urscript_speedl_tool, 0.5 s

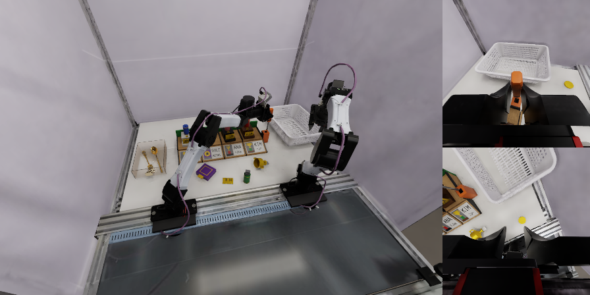R 462 528 714, 16 82 54, 96 0 -28, 44. L 280 554 881, 90 6 43, 43 2 -90, 20. Camera 756, 0 68 74, 100 0 0

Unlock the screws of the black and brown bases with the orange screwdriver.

speedl(in_tool([0.000, 0.000, 0.000, 0.00, 0.00, 0.00]), a=5) # right
rq_move(129) # right
speedl(in_tool([-0.001, 0.000, 0.000, 0.00, -0.01, 0.00]), a=5) # left
rq_move(255) # left
